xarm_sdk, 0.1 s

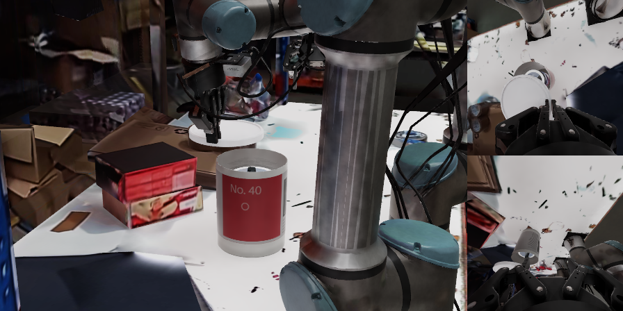R 251 -406 297, -9 64 -76, -99 -13 0, 87. L 400 -115 261, -4 -24 -97, 12 96 -24, 9. Camera 6 1125 670, 26 -91 -33, -96 -27 0
right.set_servo_cartesian([251.3, -406.4, 297.1, 179.8, 40.4, -82.7])
right.set_gripper_position(846)
left.set_servo_cartesian([400.3, -114.6, 261.3, -166.1, -0.4, 172.8])
left.set_gripper_position(91)

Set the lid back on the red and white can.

right.set_servo_cartesian([251.3, -406.6, 296.9, 179.9, 40.4, -82.7])
right.set_gripper_position(850)
left.set_servo_cartesian([404.0, -124.5, 260.4, -166.1, -0.4, 173.8])
left.set_gripper_position(2)
